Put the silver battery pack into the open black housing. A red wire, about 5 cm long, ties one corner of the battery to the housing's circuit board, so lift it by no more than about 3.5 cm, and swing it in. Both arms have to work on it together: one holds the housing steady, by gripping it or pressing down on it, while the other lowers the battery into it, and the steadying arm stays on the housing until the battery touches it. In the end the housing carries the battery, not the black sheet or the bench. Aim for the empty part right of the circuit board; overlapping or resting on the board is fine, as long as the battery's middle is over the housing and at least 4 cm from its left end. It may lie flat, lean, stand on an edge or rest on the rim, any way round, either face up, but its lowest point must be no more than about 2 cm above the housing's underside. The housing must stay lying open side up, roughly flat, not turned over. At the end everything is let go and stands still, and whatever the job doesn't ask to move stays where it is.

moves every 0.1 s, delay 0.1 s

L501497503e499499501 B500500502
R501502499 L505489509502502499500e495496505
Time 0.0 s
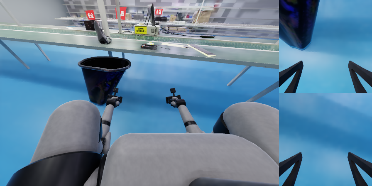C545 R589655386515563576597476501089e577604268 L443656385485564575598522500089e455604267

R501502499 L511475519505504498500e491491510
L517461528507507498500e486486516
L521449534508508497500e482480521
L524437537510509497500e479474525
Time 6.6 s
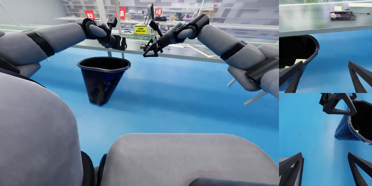C545 R508541374415552505505500600089e596529297 L470540400529543585595500468089e425520282

B519497495
B519497495
B519497495
B520497495
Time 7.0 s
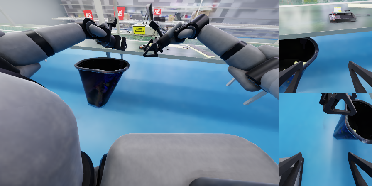C545 R508541374415552505505500600089e596529297 L470540400529543585595500468089e425520282

B520497495
B520497495
B519497495
B519497495
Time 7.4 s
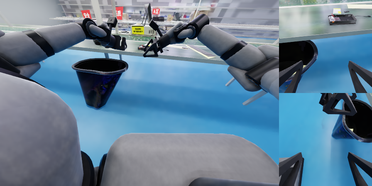C545 R508541374415552505505500600089e596529297 L470540400529543585595500468089e425520282

B519497495
B519497495
B519497495
B519497495
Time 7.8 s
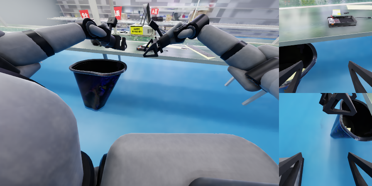C545 R508541374415552505505500600089e596529297 L470540400529543585595500468089e425520282

B519497495
B520497495
B520497496
B520498496
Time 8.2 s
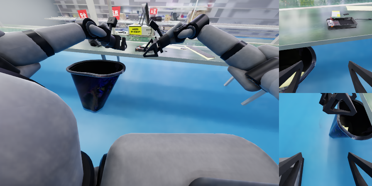C545 R508541374415552505505500600089e596529297 L470540400529543585595500468089e425520282

B519498495
B519497495
B519497495
B519497495
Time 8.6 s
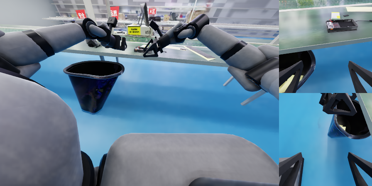C545 R508541374415552505505500600089e596529297 L470540400529543585595500468089e425520282

B519497495
B519497495
B519497495
B519497495
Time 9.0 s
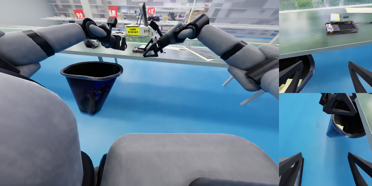C545 R508541374415552505505500600089e596529297 L470540400529543585595500468089e425520282

B520497495
B520497495
B520497495
B519497495
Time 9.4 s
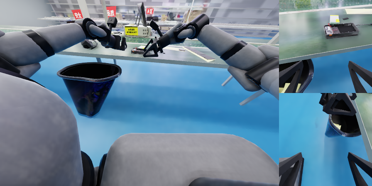C545 R508541374415552505505500600089e596529297 L470540400529543585595500468089e425520282

B519497495
B519497495
B519498495
B520498495
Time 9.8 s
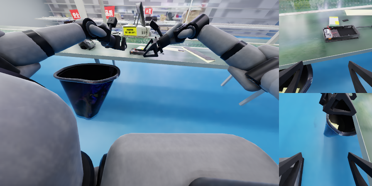C545 R508541374415552505505500600089e596529297 L470540400529543585595500468089e425520282

B520498495
B520497495
B519497495
B519497495
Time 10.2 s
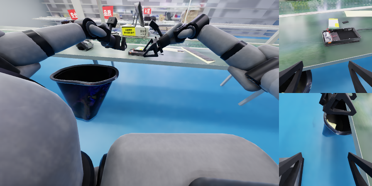C545 R508541374415552505505500600089e596529297 L470540400529543585595500468089e425520282

B519497495
B519497495
B519497495
B519497496
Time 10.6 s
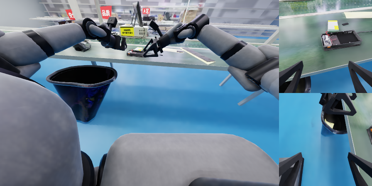C545 R508541374415552505505500600089e596529297 L470540400529543585595500468089e425520282

B519497495
B520497495
B520497495
B520497495
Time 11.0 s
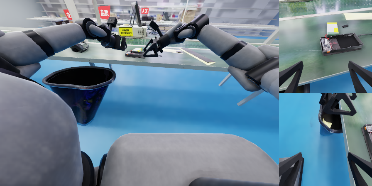C545 R508541374415552505505500600089e596529297 L470540400529543585595500468089e425520282

B520497495
B519497495
B519498495
B519498495
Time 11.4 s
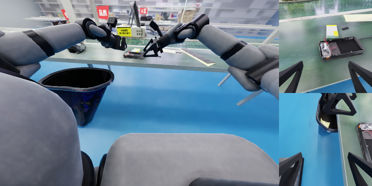C545 R508541374415552505505500600089e596529297 L470540400529543585595500468089e425520282

B519498495
B519497495
B519497495
B519497495
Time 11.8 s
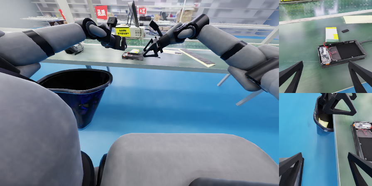C545 R508541374415552505505500600089e596529297 L470540400529543585595500468089e425520282

B520497495
B520497495
B520497495
B519497496
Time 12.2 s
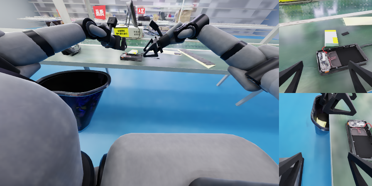C545 R508541374415552505505500600089e596529297 L470540400529543585595500468089e425520282

B519497495
B519498495
B519498495
B520498495
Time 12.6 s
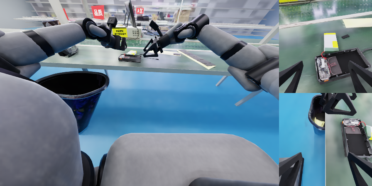C545 R508541374415552505505500600089e596529297 L470540400529543585595500468089e425520282

B520497495
B520497495
B519497495
B519497495
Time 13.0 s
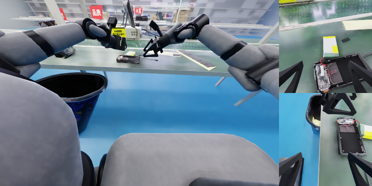C545 R508541374415552505505500600089e596529297 L470540400529543585595500468089e425520282

B519497495
B519497495
B520497495
B520498495
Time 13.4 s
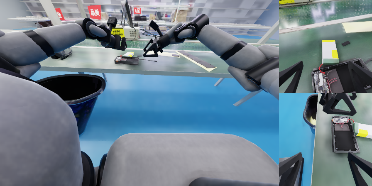C545 R508541374415552505505500600089e596529297 L470540400529543585595500468089e425520282

B520498495
B519498495
B519497495
B519497495
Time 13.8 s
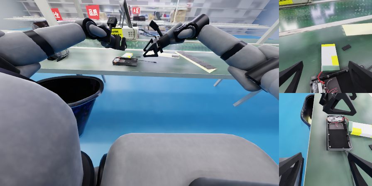C545 R508541374415552505505500600089e596529297 L470540400529543585595500468089e425520282

B519497495
B519497496
B520497495
B519498495
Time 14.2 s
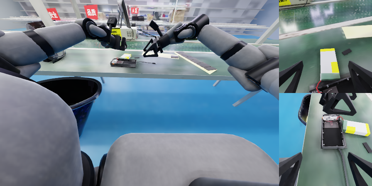C545 R508541374415552505505500600089e596529297 L470540400529543585595500468089e425520282

B520498495
B515498497
B510499498
B505499499
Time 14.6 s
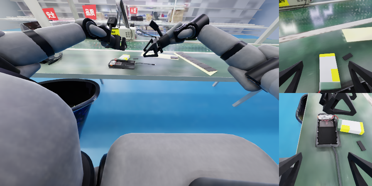C545 R508541374415552505505500600089e596529297 L470540400529543585595500468089e425520282

hold
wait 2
R497507501 L502504502496499501489
R494513502 L504509503492498502489
R490523504500500501500 L506513505487497503495
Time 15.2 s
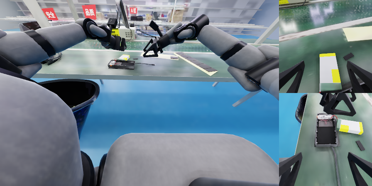C545 R507542374415552504505500600089e596530298 L469542400528547584595500469081e426520283

R486526504 L509511505486498504500
R489518502 L508504504491499503500e519487512
R491514503500499501500 L507504503493499502500e518485509
R492514505 L504503502492499502500
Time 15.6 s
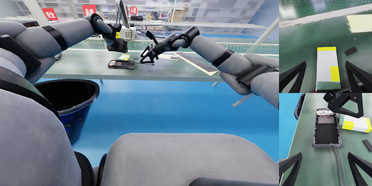C545 R503551374414551503504501600089e595535299 L471548402522562575596500472078e433519289

R490514502 L506504502492499502500
R492513501 L508505501494500501500
R494509502500500501500 L505503501495500501500e515489505
R494507503 L501502501495499501500e515486503
